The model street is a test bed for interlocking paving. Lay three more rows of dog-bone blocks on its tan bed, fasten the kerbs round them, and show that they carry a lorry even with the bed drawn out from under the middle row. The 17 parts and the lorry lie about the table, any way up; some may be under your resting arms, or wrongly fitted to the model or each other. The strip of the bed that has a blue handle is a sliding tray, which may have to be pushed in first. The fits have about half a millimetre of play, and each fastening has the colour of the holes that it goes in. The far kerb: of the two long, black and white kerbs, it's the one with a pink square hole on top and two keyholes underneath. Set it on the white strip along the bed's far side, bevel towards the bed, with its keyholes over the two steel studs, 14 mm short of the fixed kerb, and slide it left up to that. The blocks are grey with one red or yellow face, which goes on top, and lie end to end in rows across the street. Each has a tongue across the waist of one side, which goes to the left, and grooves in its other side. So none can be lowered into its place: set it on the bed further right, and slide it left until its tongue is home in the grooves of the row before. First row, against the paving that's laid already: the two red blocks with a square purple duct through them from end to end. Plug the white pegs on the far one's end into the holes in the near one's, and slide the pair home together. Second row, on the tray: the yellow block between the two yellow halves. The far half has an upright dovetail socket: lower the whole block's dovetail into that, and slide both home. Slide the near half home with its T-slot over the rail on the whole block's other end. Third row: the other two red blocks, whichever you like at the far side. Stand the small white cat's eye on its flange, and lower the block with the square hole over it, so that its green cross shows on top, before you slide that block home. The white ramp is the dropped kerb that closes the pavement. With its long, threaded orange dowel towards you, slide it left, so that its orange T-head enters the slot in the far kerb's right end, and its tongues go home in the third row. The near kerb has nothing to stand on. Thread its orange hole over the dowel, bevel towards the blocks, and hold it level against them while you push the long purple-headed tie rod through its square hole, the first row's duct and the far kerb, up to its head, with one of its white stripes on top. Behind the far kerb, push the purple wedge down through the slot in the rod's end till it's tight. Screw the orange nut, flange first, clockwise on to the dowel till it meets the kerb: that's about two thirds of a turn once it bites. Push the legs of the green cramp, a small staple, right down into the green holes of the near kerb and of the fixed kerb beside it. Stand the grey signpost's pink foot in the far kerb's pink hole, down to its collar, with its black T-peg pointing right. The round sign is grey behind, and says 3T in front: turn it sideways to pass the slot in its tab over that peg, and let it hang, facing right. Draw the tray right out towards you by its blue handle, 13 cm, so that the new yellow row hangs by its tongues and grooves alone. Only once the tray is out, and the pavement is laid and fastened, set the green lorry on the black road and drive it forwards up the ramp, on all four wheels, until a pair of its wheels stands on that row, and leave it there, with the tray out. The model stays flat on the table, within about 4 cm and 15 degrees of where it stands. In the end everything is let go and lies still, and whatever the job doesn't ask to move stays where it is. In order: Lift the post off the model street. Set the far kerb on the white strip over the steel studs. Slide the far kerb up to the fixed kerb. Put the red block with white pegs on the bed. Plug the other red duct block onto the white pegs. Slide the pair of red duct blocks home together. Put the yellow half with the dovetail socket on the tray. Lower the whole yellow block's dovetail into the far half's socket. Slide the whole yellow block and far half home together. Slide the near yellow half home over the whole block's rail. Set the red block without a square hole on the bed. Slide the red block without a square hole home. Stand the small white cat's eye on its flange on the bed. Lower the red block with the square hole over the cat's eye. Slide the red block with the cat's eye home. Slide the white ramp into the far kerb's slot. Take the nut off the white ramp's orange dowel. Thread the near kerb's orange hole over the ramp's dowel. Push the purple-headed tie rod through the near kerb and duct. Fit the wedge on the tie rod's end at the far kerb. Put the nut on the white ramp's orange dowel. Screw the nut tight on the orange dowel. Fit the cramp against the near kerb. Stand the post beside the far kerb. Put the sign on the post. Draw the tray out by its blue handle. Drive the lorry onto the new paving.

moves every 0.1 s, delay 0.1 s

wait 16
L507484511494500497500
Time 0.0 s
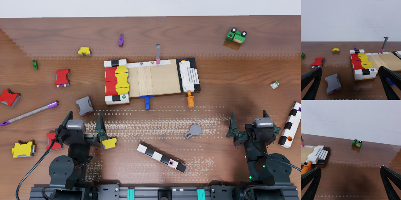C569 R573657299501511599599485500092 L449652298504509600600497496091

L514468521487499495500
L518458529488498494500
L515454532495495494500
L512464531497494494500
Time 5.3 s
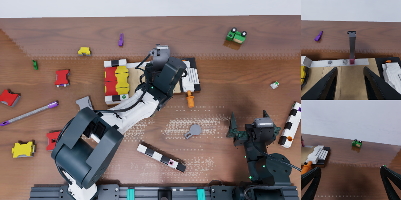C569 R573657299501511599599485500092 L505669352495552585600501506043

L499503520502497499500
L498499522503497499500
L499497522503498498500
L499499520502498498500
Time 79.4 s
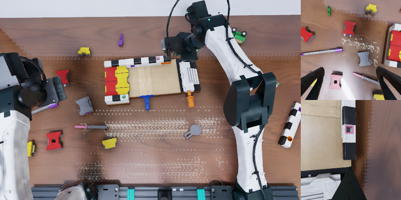C569 R521679364458589517491477597000 L418646315483587546596504528084

R509477505503500502500 L486508532489506499500
R510491503 L485511532489506499500
R511498501 L485512532489506499500
R511498501 L486519530488506498500
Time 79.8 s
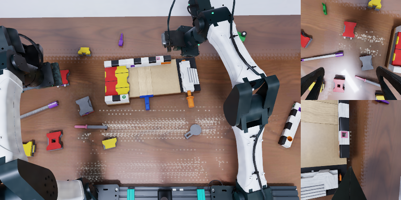C569 R521672365456588519491475596000 L414650326487593533597505523084

R511498500 L485522529489506498500
R511498500 L486522527490505498500
R511498500 L487526524489505497500
R511498500 L488527522490505497500
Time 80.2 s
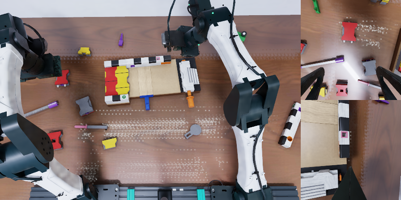C569 R521672365456588519491475596000 L410659335492598519598505518084

R511498500 L488528520491505497500
R511498500 L491519513494504498500
R511498500 L493516510495504498500
R511498500 L494513508496503498500
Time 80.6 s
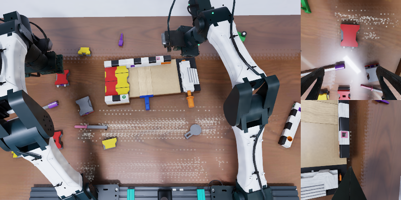C569 R521672365456588519491475596000 L408668340495599509599504514084

R511498500 L494515508496503498500
R511498500 L494516506495503498500
R511498500 L495513504496503498500
R509498500 L495510505497502499500
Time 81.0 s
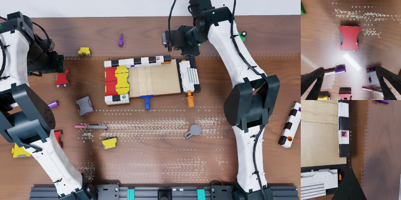C569 R522672365456588519491474596000 L407673343497600505599503512084

R505499498 L496509504497502499500
R501498497 L496509504497502499500
R500498497 L496510503497502499500
R500498497 L496509503498502499500
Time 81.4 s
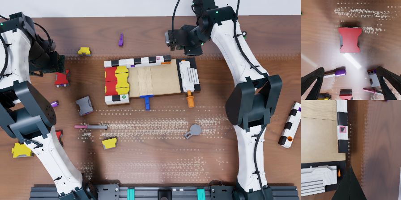C569 R524672366456588520492474596000 L406675344498600502599502511084

R500498497 L496506502
R500498497 L497503501
R500498497 L497502501
R500498497 L497502501
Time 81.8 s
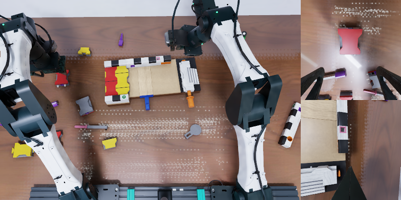C569 R523672366456588520492474596000 L406677344498600501599502510084

R500498497 L497502501
R500498497 L497502501
R500498497 L497502500
R500498497 L498502500
R500498497
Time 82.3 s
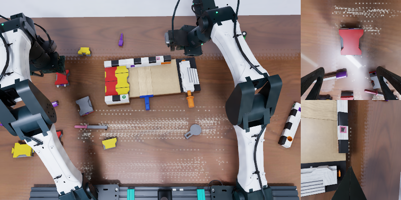C569 R524672366456588519492475596000 L406677344498600501600502509084

R500497498
R500496498
R500496498
R500496498
R500496498
R500496498
R500496498
R500495499
R500495499
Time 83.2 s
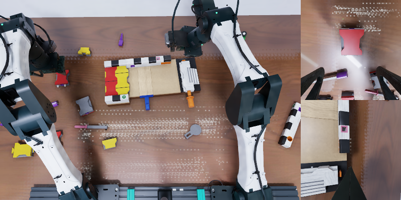C569 R524673365456588519491475597000 L405677344498600501600502509084

R500495499
R500495499
R500495499
R500495499
R500495499
R500495499
R500495499
R500495499
R500495499
R500495499
R500495499
R500495499
R500495499 L500503500
R500495499 L500507501
R500495499 L500510500
R500495499 L500513499
R500494500 L501515498
R500494500 L502516496
R499494500 L502514496
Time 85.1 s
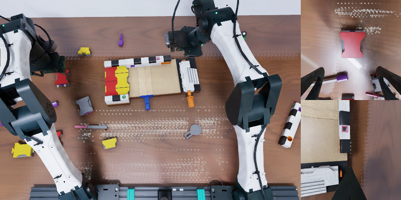C569 R524673365456588518491476597000 L405679345498600502600502509084

R499494501 L502512495
R499494501 L502510495
R499494501 L502508496
R499494501 L502507496
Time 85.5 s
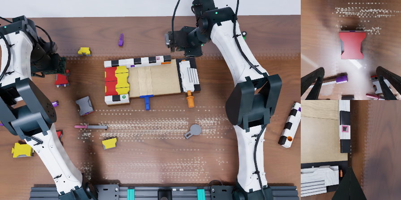C569 R524673365456588518491476597000 L405681345498600501600502509084

R499494501 L502507496
R499494501 L502507496
R499494501 L502507496
R499494501 L502506497
R499494501 L501506497
R499494501 L501504497
R499494501 L501504497
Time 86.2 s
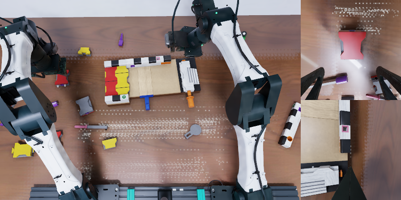C569 R524673365456588518491476597000 L405681345498600501600502509084

R499494501 L501504497
R499494501 L501504497
R500494501 L501504497
R500494501 L501503498
R500494501
R499494501
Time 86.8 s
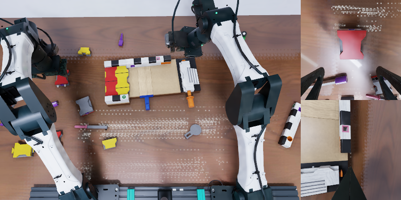C569 R524673365456588518491476597000 L405682344498600500600502509084

R499494501
R500494501
R500494501 L501509501
R500494501 L502518502501501499500
R499494501 L503515500
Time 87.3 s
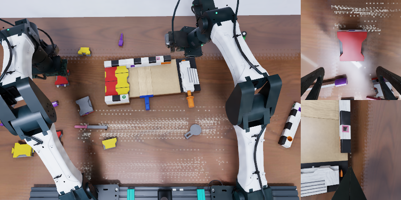C569 R524673365456588518491476597000 L405684345498600501600502509084

R499494501 L503515499
R500494501 L503516500
R500494501 L503516499
R500494501 L504515499
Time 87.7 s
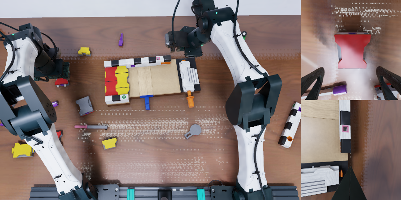C569 R524673365456588518491476597000 L405689345498600501600502509084

R499494501 L503513500
R499494501 L504513500
R500494501 L504511499
R500494501 L504511500
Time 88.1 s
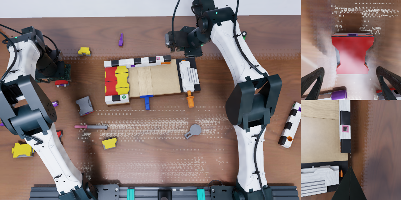C569 R524673365456588518491476597000 L405692345498600501600502509084

R500494501 L503511500
R500494501 L504513500
R499494501 L504510499
R499494501 L504507499
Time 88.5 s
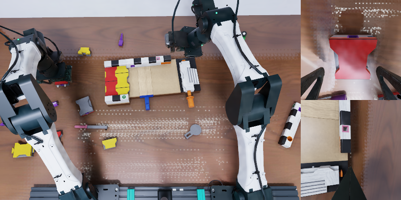C569 R524673365456588518491476597000 L405695345498600501600502509084

R499494501 L504505500
R500494501 L503504501
R500494501 L503504500
R500494501 L503504500
R500494501 L504504501
R499494501 L503504501
R499494501 L503504501
R500494501 L503503501
R500494501 L503503501
R500494501 L503503501
R499494501 L503503501
R499494501 L503503501
R500494501 L503503501
R500494501 L503502501
R500494501 L502501501
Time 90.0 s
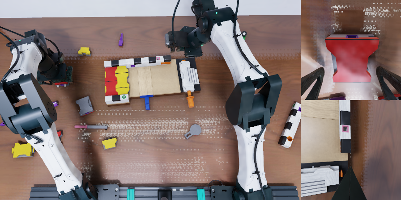C569 R524673365456588518491476597000 L405696344499600500600501509084

R499494501 L502500501
R499494501 L502499501
R500494501
R500494501 L501499501501501500460
R500494501 L501499501501501500460
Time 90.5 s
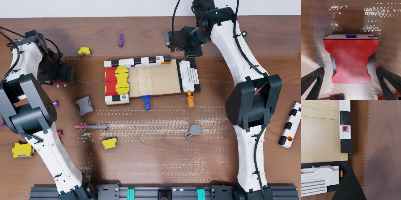C569 R524673365456588518491476597000 L406697344499600500600501509074

R499494501 L501499500500501500460
R499494501 L502499500500501500460
R500494501 L502499500500501500460
R500494501 L502499500500501500460
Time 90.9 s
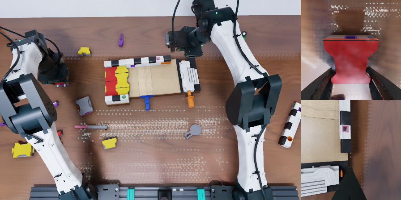C569 R524673365456588518491476597000 L406697345499600501600501509052

R500494501
R499495501
R499494501
R499495501
R500494501
R500494501
R500494501
R499494501
R499494501
R500494501
R500494501
R500494501
R499495501
R514482499501508500500 L500483499
R529470497500516500500 L499466498
R541461494500524501500 L509451505
R549461493500528501500 L515439520508500503490
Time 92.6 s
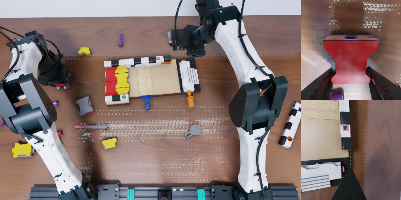C569 R527668364456588521498476597000 L407695341502600494600499508052

R545472491499528500500 L523440529512499504490
R539483489497525500500 L532444528513499504490
R533491489496523500500 L532449525512497503490
R532493489496522500500 L532451521511496503490
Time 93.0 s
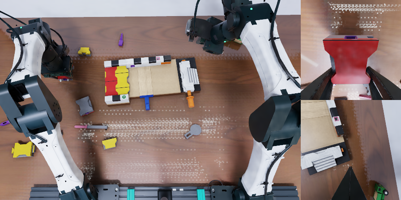C569 R540655360461586533522474594000 L415684345500600497600500505052

R533492488497523500500 L531451519511495502490
R533490488498522500500 L531451518512495502490
R533490486499522500500 L533450516512496502490
R533492486499522501500 L535450514512496501490
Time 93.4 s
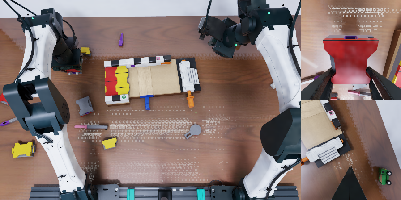C569 R549650355466586538539476589000 L426676348500600501600500505052

R532494485498522501500 L534451512512496501490
R531496484498522501500 L537455511511495500490
R531497482499523501500 L539459509510495500490
R530498482499522501500 L538462508510495499490
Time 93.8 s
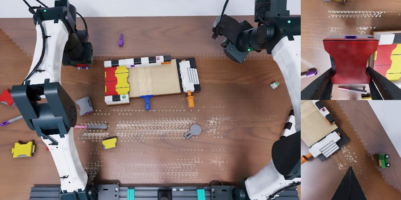C569 R557645349471584545556477580000 L438669349499600504600501505052

R531498481499523502500 L540469506509495499490
R531499480499524502500 L541474505508495499490
R529502481498522502500 L537477504507495499490
R528503480499522502500 L537484502505495499490
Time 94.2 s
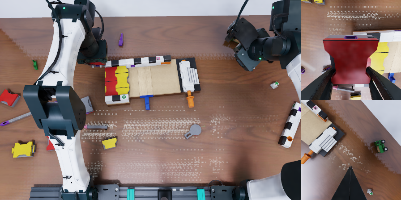C569 R565641342478583551571478567000 L451667349500600505600500505052

R530504479500523503500 L537490501504495499490
R527506480499521503500 L532492501503495499490
R527505479499522503500 L533499499502495499490
R526507478500523503500 L534506498501495499490
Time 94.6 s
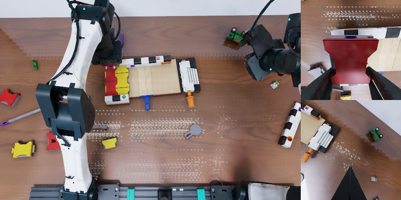C569 R571639334484581557583479552000 L463668348500600505600499506052

R524509480500522503500 L530508497500495499490
R525509478500522503500 L532511495499496500490
R526511477500523504500 L534515494499496500490
R524512479499522503500 L530515494498496501490
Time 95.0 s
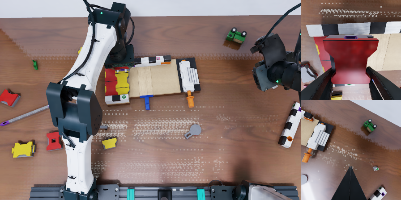C569 R577638326491579561591482536000 L473671346501600504600499506052

R525513477500523504500 L530520492497495501490
R526515475501525505500 L529524492497495501490
R523515479500521504500 L521521494498495501490
R522515478501522504500 L514524496499496501490
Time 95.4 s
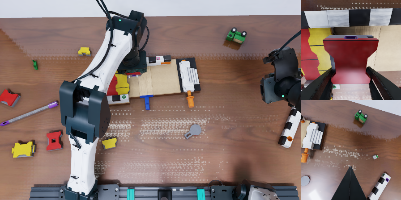C569 R582639317499576565597486518000 L483676342501600501600499507052

R524518475502525505500 L508525500500496501490
R520518480500521504500 L504518501500496501490
R520516482501521504500 L503509501500497501490
R519518483501520504500 L503504502
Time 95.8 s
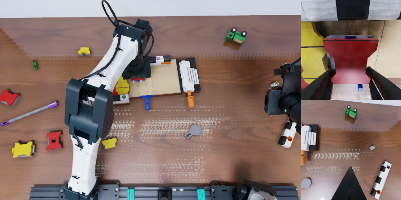C569 R586641309507573568600491500000 L485683341500600500600500508052

R520521480501520504500 L503503503
R516516487500516503500 L503503503
R515515490500514503500 L503503503
R514516491499513502500 L503502503
